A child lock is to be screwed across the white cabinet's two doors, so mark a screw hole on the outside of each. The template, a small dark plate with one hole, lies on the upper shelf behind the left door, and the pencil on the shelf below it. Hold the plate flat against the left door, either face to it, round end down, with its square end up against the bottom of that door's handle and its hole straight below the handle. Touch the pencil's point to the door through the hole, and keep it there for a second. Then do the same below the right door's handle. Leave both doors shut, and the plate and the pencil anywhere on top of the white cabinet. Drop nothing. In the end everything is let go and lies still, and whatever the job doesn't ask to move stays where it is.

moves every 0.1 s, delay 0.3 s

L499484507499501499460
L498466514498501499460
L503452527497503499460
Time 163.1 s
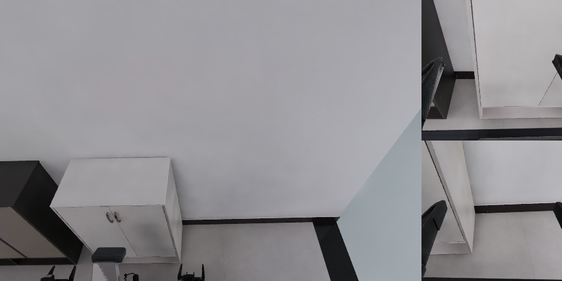C546 R477868373500513599600503500106 L308865368496510599600496504106

L506447537496504499460
L516451545495504499471
L530455548496507499487
L531464547497501501500
L552469545497509500500
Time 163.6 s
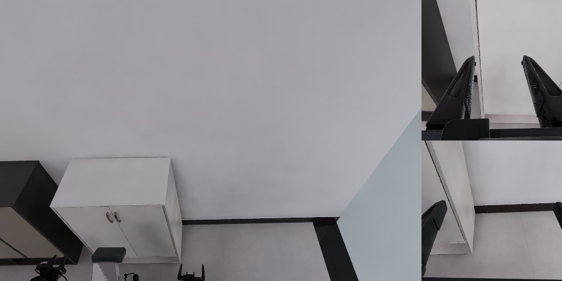C546 R477868373500513599600503500106 L310845381500516599600494501035

L557476541497506501500
L557480536498503502500
L566487527499505502500
L568490521499504502500
L568495512499505502500
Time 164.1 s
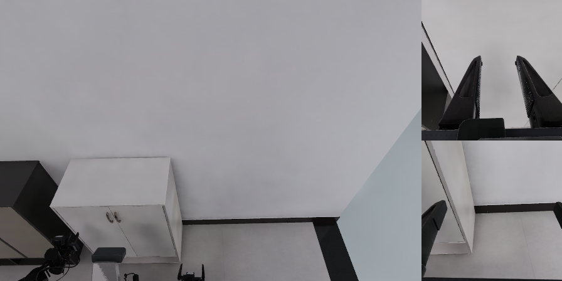C546 R477868373500513599600503500106 L328831403500521598600497500032

L564497506500504501500
L547499501500503501500
L532500499
L515498499
L507496499
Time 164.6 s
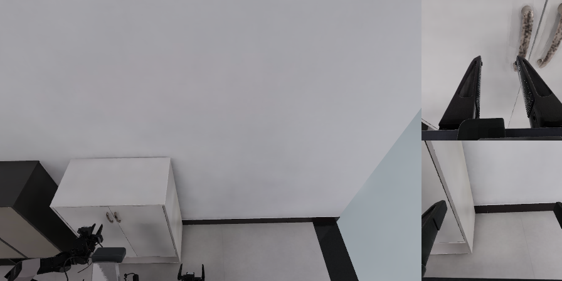C546 R477868373500513599600503500106 L356830409504522597600502496032

L502497499
L502498500
L502498500
L502498500
L502499500
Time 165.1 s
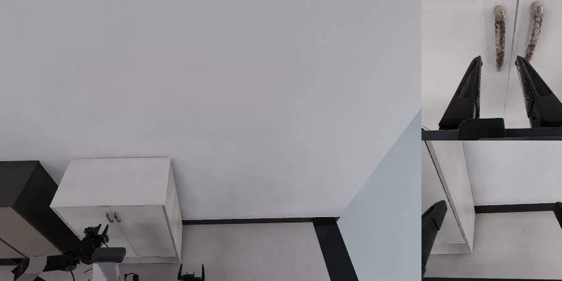C546 R477868373500513599600503500106 L359829409504522598600501496032

hold
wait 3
L502507511499497500500
L504514522498493500500
L503516527497493501500
L502513525498495501500
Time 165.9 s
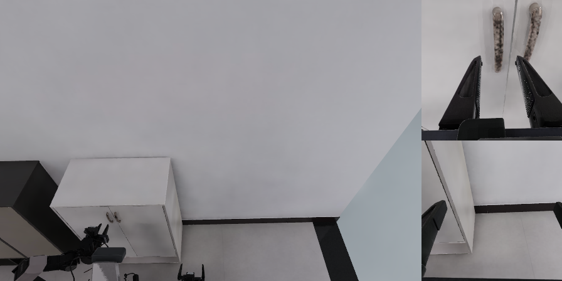C546 R477868373500513599600503500106 L360829410504521598600499496032

L499507521499497501500
L498505518
L498503511
L497501505
L498500501
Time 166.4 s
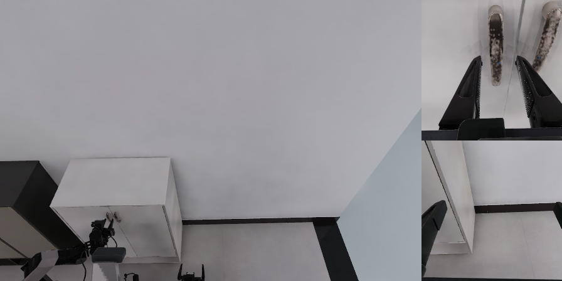C546 R477868373500513599600503500106 L362835421497525597600500503032

L498500501
hold
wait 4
L500500500500500500467
L500500500500500500467
L500500500500500500482
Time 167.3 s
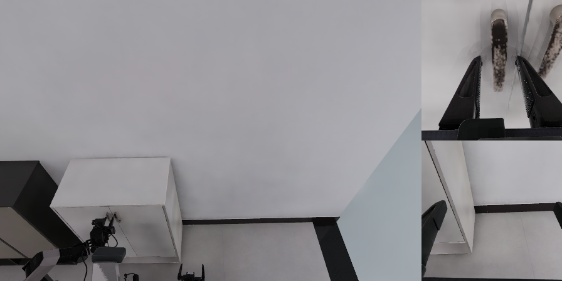C546 R477868373500513599600503500106 L361835422496525597600501504032

L500500500500500500489
L500500500500500500489
L500500500500500500489
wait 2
L499500492500503500490
L499500484500507500490
L495499468500514500490
L492499456500520500490
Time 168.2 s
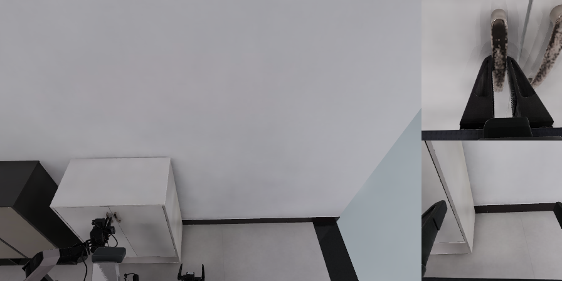C546 R477868373500513599600503500106 L361835422497524597600500503012

L486499448500524500490
L481499445500525500490
L475498446500525499490
L471498448501525499490
L470498456501523499490
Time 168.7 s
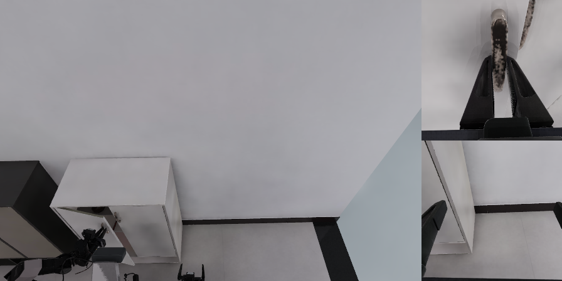C546 R477868373500513599600503500106 L357835402529525592595500470012

L471498463501520499490
L480498477500512499490
L488498488500506499490
L496499496
L499500498
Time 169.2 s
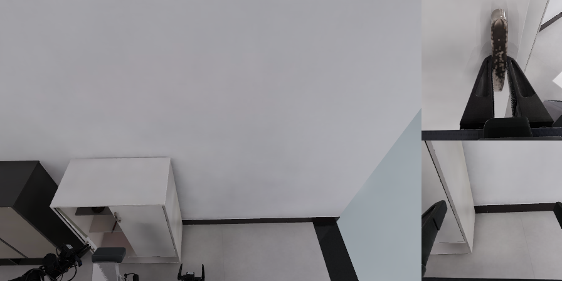C546 R477868373500513599600503500106 L345835381560525576579500438012

hold
hold
L499492498500500501515
L498484497500500501515
L500479496498500501511
L500481497496498502500
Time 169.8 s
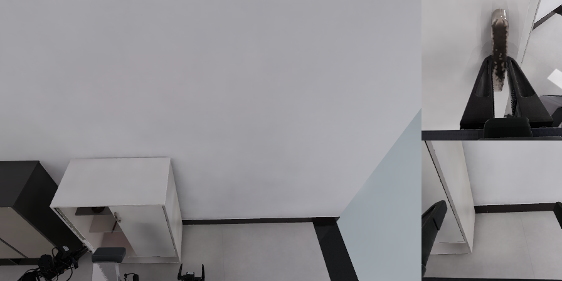C546 R477868373500513599600503500106 L344835380561526575578500437014

L504480495494500504500
L505479495494500505500
L500472500494499505500
L494468504494497505500
L485464512494491504500
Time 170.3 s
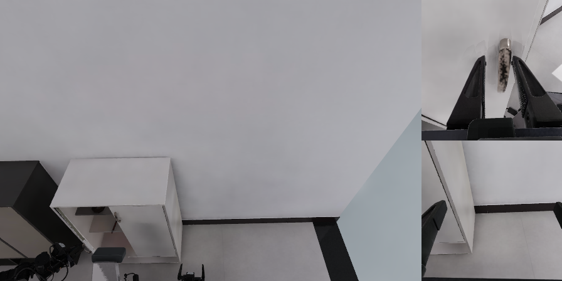C546 R477868373500513599600503500106 L341825380554534577582500443025

L482465515493491504500
L485472518494489503500
L485477523496485502500
L494484524496488503500
L494487529497487503500
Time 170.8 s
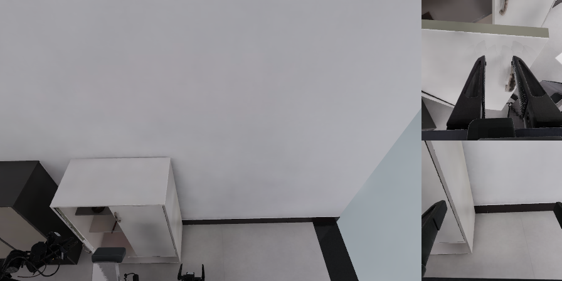C546 R477868373500513599600503500106 L335809384543546578588499452025

L496491538497487502500
L495494546497485501500
L500508550494482502500
L508520548491482503500
L507528530491487503500
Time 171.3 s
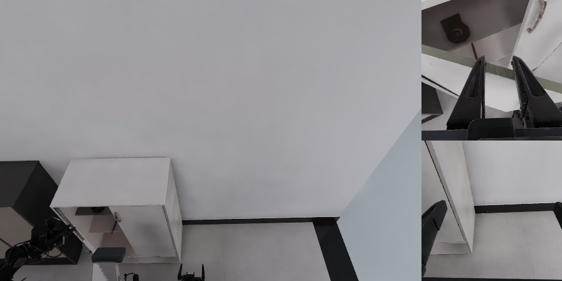C546 R477868373500513599600503500106 L332803399527551582595499469025

L502530513492491503500
L491517494496495501500
L486505485499498500500
L478498478501497500500
L473501475500496501500
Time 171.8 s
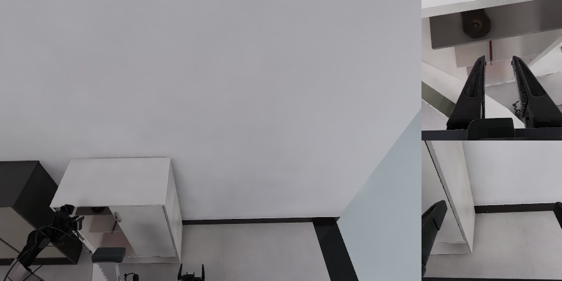C546 R477868373500513599600503500106 L333814412507562578600500490025

L468504476498494501500
L464505477498493501500
L463505481498491501500
L463505484498490501500
L466504488498490501500
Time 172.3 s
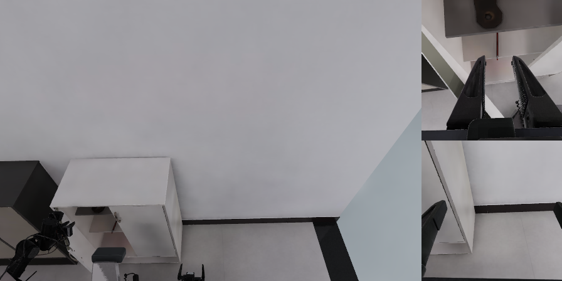C546 R477868373500513599600503500106 L321812402504560580600499495025

L469503490499489501500
L471503493499490501500
L472503495499490501500
L473502497499490500500
L475503497498491500500
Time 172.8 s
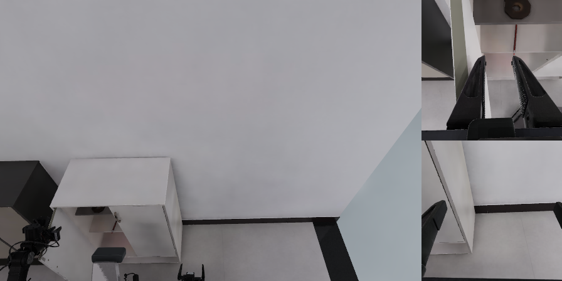C546 R477868373500513599600503500106 L307813396495561579600499506025

L480502499499493500500
L483502501499495501500
L490502501499497500500
L495502501
L507501498499502500500
